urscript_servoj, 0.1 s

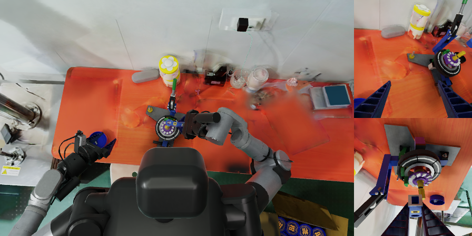R joints -37 -45 24 -131 -60 86 73, 341 -49 222, 27 43 -86, -96 21 -19, 20. L joints 47 62 14 -130 -47 -20 -24, 293 268 212, 74 -54 -39, -44 -84 32, 79. Camera 41 -34 1244, 31 0 -95, -1 -100 0
servoj([-0.6379, -0.7808, 0.4102, -2.2938, -1.0489, 1.4979, 1.2731]) # right
rq_move(205) # right
servoj([0.8237, 1.0763, 0.2450, -2.2696, -0.8136, -0.3448, -0.4105]) # left
rq_move(61) # left

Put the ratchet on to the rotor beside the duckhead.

servoj([-0.6620, -0.7746, 0.4239, -2.2852, -1.0624, 1.5020, 1.2450]) # right
rq_move(255) # right
rq_move(59) # left
